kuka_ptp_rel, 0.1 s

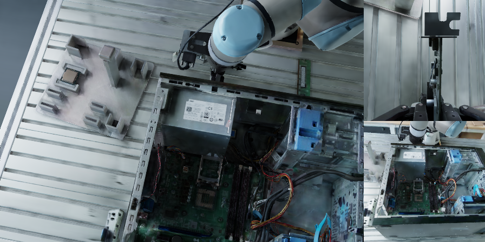R joints 43 -109 153 -124 -108 -136, 174 -109 45, -33 -9 -94, -94 0 33, 18. Camera 667 -99 896, -37 -7 -93, -19 98 0

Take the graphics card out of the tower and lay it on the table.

PTP_REL {A1 -0.84, A2 0.24, A3 0.25, A4 -0.91, A5 1.00, A6 -0.54}
GRIP(29.9)
